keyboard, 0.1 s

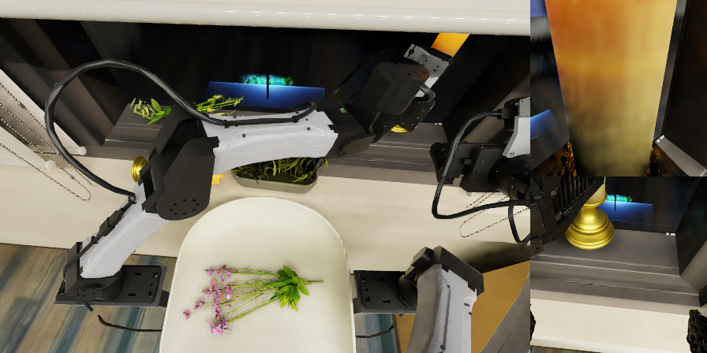R 332 333 261, 1 54 84, 100 1 -1, 94. L 300 328 415, 71 15 68, 69 4 -73, 40. Camera 573, -1 84 54, 100 1 0

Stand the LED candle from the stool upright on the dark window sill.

L> x40
